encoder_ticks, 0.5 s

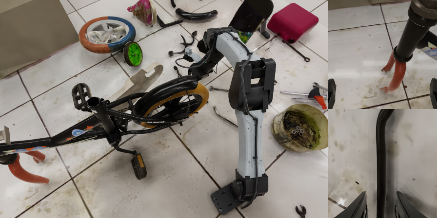R joints -19 145 124 -77 -31 -34, 461 -287 21, 6 52 -85, 24 -84 -49, 30. L joints 52 69 76 -52 41 34, 276 389 304, 84 0 -54, 0 -100 0, 98. Camera 112 17 702, 37 -19 -91, -45 -89 0
1835,3693,3459,1173,1699,1664,30,2635,2837,2910,1451,2516,2434,98

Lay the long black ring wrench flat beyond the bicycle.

1829,3699,3454,1171,1696,1649,0,2635,2837,2910,1451,2516,2434,98
